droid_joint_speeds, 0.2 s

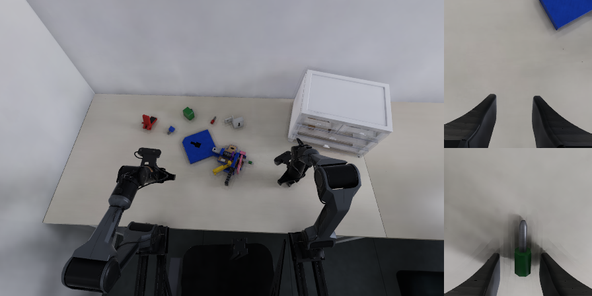R joints 0 108 -50 -4 46 -22, 252 -277 14, -16 -9 -98, 53 -85 -1, 32. L joints -8 59 -35 -2 49 4, 215 275 164, 38 -4 -92, -11 -99 0, 29. Camera -93 13 992, 46 2 -89, 3 -100 -1

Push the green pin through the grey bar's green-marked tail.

[0.00, 0.01, -0.01, 0.00, 0.02, 0.00, 0.69, 0.00, 0.00, 0.00, 0.00, 0.00, 0.00, 0.70]
